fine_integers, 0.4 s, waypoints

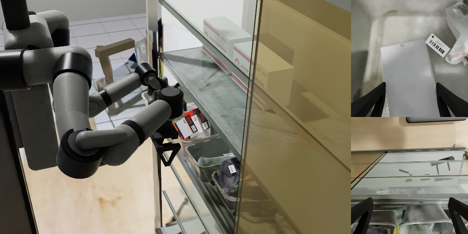R 306 -194 138, 0 -3 -100, 4 100 -3, 89. L 503 183 27, 59 12 -80, 13 -99 -6, 61. Camera -1 -1148 892, 29 80 -53, 94 -34 0
30606,-19417,13750,-656,-31387,444,8913,50298,18293,2690,-28854,-1549,-9550,6100

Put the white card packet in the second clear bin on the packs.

30606,-19417,13750,-657,-31387,444,8905,49217,18697,4441,-27840,2744,-8555,2078
